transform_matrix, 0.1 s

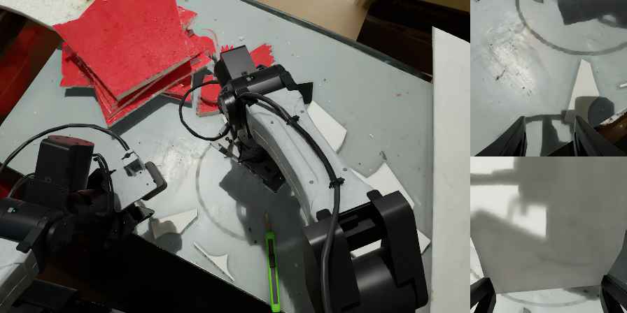R 322 19 61, -2 -1 -100, -39 -92 1, 84. L 205 178 72, 43 -34 -84, -64 -77 -2, 42. Camera 63 -24 800, 34 10 -94, 28 -96 0
right matrix: 0.921 -0.389 -0.019 0.322 -0.389 -0.921 -0.008 0.019 -0.014 0.015 -1.000 0.061; gripper: 0.084
left matrix: 0.638 -0.640 0.429 0.205 -0.545 -0.769 -0.335 0.178 0.544 -0.020 -0.839 0.072; gripper: 0.042

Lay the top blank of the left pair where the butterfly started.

right matrix: 0.987 -0.155 0.032 0.297 -0.156 -0.987 0.040 0.086 0.025 -0.044 -0.999 0.075; gripper: 0.074
left matrix: 0.879 -0.238 0.413 0.210 -0.203 -0.971 -0.127 0.245 0.431 0.028 -0.902 0.103
